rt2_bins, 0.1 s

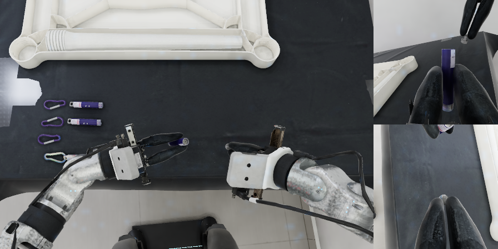R 254 -118 130, 49 54 -68, 87 -20 46, 3. L 276 -20 124, 20 -98 -2, -94 -19 -30, 12. Camera 149 -8 719, 26 -5 -96, -11 -99 3

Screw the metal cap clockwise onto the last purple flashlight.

0 128 132 131 127 124 132 255 128 129 128 132 126 126 255
